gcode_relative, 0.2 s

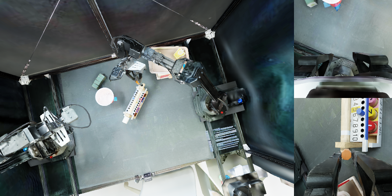R 207 -80 182, -71 -7 -70, 50 66 -57, 12. L 74 279 253, 4 -9 -99, -92 -39 0, 39. Camera 41 -83 1002, 9 -3 -100, -25 -97 0

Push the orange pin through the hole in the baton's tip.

T1 G91 G1 X-2.5 Y-2.7 Z1.5 A6.0 B-1.4 C-1.5 S0.0
T2 G91 G1 X0.0 Y0.0 Z0.0 A0.0 B0.0 C0.0 S39.7
